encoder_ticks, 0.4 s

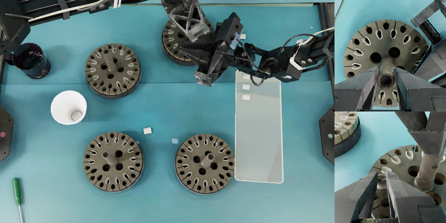R joints -30 23 45 -9 -49 5, 220 -44 55, 38 87 -33, 92 -40 -1, 8. L joints 27 33 -20 0 52 1, 269 -60 112, 19 -37 -91, -90 -44 -1, 16. Camera -157 6 797, 28 -1 -96, 0 -100 1
1704,2305,2565,1942,1489,2101,8,2355,2427,1825,2043,2636,2057,16

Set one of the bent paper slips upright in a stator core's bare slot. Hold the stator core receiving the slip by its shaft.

1704,2306,2565,1940,1492,2100,21,2355,2427,1825,2043,2636,2057,0
